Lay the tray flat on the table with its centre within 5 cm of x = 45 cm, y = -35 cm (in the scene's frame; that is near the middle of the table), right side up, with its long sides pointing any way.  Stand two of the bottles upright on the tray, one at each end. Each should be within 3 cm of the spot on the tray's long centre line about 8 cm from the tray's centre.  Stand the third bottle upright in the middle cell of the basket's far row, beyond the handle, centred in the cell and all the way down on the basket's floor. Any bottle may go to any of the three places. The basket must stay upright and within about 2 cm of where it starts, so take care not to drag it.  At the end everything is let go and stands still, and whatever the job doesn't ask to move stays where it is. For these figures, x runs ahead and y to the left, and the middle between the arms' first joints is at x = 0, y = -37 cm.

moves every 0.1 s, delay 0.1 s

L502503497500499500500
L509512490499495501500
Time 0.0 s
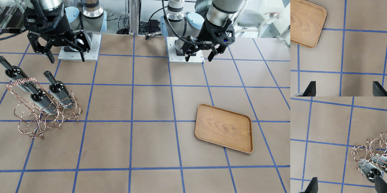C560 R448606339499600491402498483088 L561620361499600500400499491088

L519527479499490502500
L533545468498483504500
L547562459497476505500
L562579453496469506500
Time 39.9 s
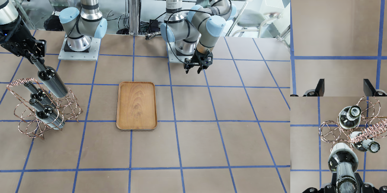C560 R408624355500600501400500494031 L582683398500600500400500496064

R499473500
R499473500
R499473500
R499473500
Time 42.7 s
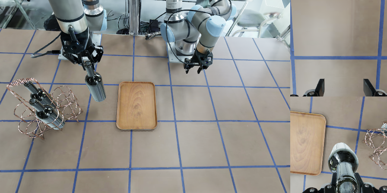C560 R462631356500600500402500480031 L582683398500600500400500496064

R613546551500492500490
R591538544500494500490
R591539552500493500490
R580535552500494500490
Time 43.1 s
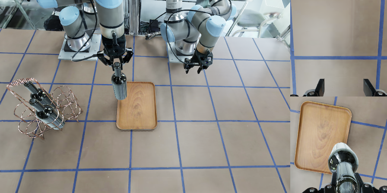C560 R486641366500600500403500475031 L582683398500600500400500496064

R565529545500495500490
R546521534500497500490
R527513521
R514508512
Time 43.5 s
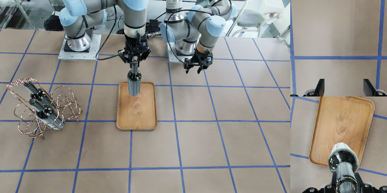C560 R500647376500600500404500471031 L582683398500600500400500496064

R507505506
R504503503
R502502502
R501501501
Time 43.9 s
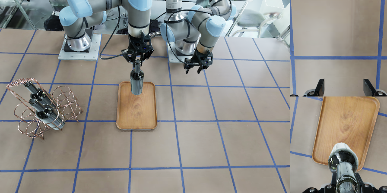C560 R502648377500600500404500471031 L582683398500600500400500496064

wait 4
R500506500
R500512500
R500518500
R500519500
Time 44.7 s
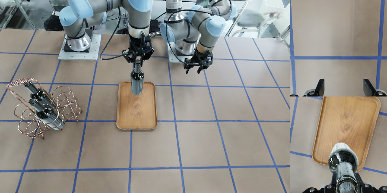C560 R502650378500600500404500471031 L582683398500600500400500496064

R500515500
R500511500
R500507500
R500505500
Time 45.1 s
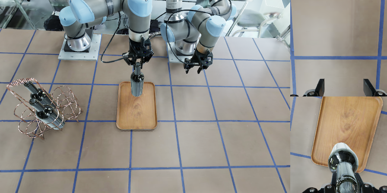C560 R502653378500600500404500471031 L582683398500600500400500496064

R500504500
R500504500
R500504500500500500534
R500503500500500500534
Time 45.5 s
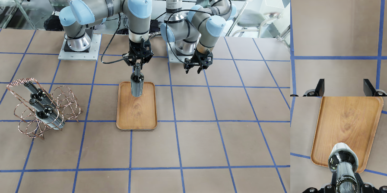C560 R502654378500600500404500471031 L582683398500600500400500496064

R500502500500500500534
R500502500500500500534
R500496500500500500528
R500489500500500500511
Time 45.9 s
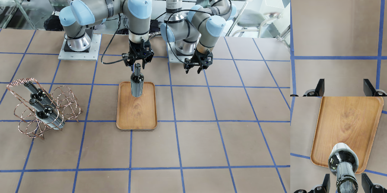C560 R502655378500600500404500471065 L582683398500600500400500496064

R500483500
R500477500
R500474500
R500473500
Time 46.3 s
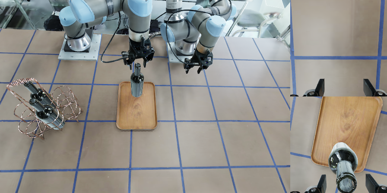C560 R502651378500600500404500471065 L582683398500600500400500496064

R500473500
R500477500
R500483500
R500489500
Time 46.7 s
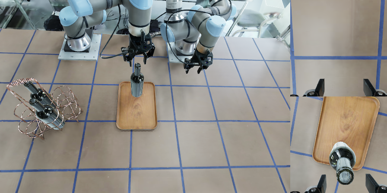C560 R502646378500600500404500471065 L582683398500600500400500496064

R500493500
R500496500
R501497500
hold
